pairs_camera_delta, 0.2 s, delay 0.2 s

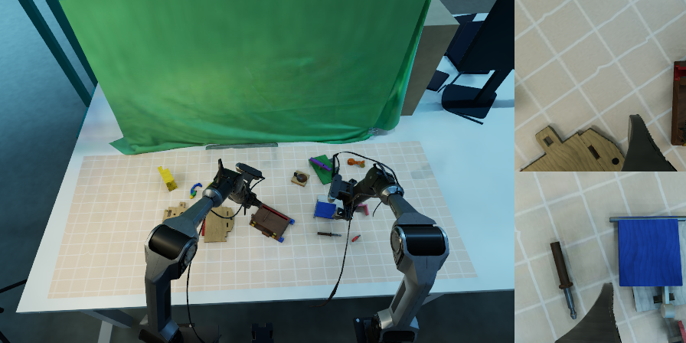R 272 119 1071, -31 44 84, 29 -80 52, 70. L -40 98 1080, 16 34 93, 85 42 -30, 34. Camera 1027, -2 -56 -83

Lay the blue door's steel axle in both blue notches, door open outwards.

R: position x=-4 y=-1 z=+7 rotation rx=+0.4 ry=-0.8 rz=-0.4 grip=-1 | L: position x=+0 y=+0 z=+0 rotation rx=+0.1 ry=+0.1 rz=+0.0 grip=-1
